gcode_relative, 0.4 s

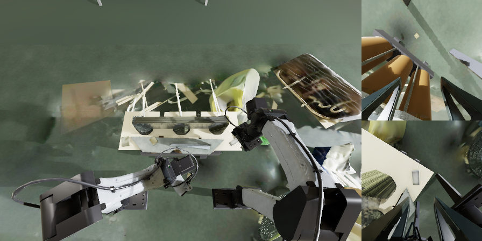R 231 -267 508, -1 1 -100, -87 -50 1, 47. L 111 34 409, 10 -6 -99, -67 74 -11, 76. Camera 57 -2 1138, 41 0 -91, -1 -100 0

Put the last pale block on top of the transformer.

T1 G91 G1 X-4.2 Y0.1 Z14.5 A0.3 B1.4 C0.0 S47.9
T2 G91 G1 X-6.4 Y-31.0 Z-110.2 A-0.3 B1.0 C9.9 S75.4
